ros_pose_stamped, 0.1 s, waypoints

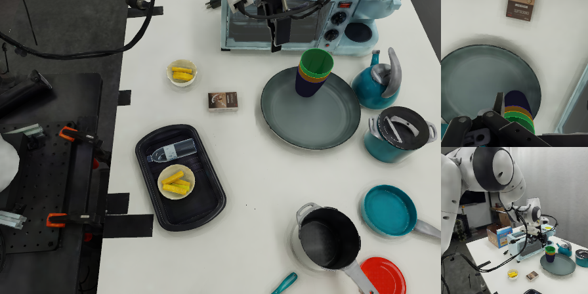R 610 227 194, 9 0 -100, -19 98 -2, 88. Camera 466 -281 692, 4 44 -90, 100 -7 1
pose: {position: {x: 0.6095, y: 0.2272, z: 0.1937}, orientation: {x: -0.095, y: 0.994, z: -0.005, w: 0.044}}
gripper: {position: 0.0880}

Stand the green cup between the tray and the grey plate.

pose: {position: {x: 0.6974, y: 0.2194, z: 0.1774}, orientation: {x: -0.122, y: 0.989, z: 0.010, w: 0.079}}
